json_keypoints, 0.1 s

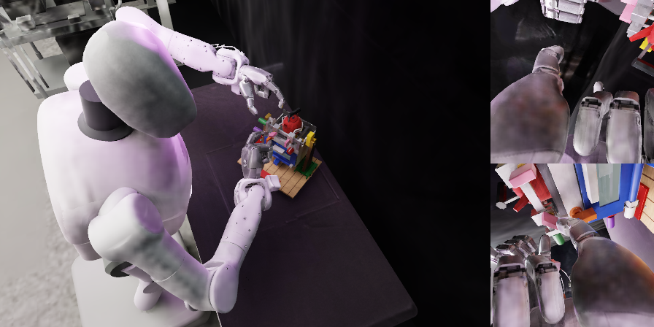R 460 43 201, 89 45 -2, 18 -40 -90, 20, tips -48 -80 194, -46 -108 194, -27 -77 96, -7 -80 91, 11 -88 81. L 469 78 309, -8 -84 -54, 93 -25 26, 68, tips -57 57 196, -57 137 197, -27 77 97, -6 80 92, 12 87 83. Camera 120 -559 1063, 22 52 -83, 92 -40 -1
{"right": {"points": [353.1, -11.2, 203.7, 456.6, 50.9, 219.0, 463.6, 35.3, 183.4], "thumb": [-48.1, -79.6, 194.1], "index": [-45.8, -107.6, 194.4], "middle": [-27.1, -77.3, 96.4], "ring": [-6.6, -79.8, 91.1], "little": [11.0, -87.9, 81.0]}, "left": {"points": [478.5, 179.2, 372.9, 510.2, 67.3, 319.9, 428.0, 89.3, 297.4], "thumb": [-57.3, 56.9, 196.4], "index": [-57.4, 137.0, 197.2], "middle": [-27.2, 77.1, 97.2], "ring": [-6.5, 80.5, 92.4], "little": [12.0, 87.3, 83.3]}}

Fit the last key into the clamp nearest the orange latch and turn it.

{"right": {"points": [356.8, -8.1, 203.8, 460.4, 53.6, 218.6, 467.4, 38.2, 184.0], "middle": [-27.0, -77.2, 96.6], "ring": [-6.6, -79.9, 90.9], "little": [11.0, -88.0, 80.9]}, "left": {"points": [478.5, 179.3, 372.8, 511.2, 67.0, 320.3, 426.9, 89.6, 297.1], "thumb": [-57.2, 57.5, 196.4], "index": [-57.2, 136.6, 197.2], "little": [12.0, 87.4, 83.1]}}
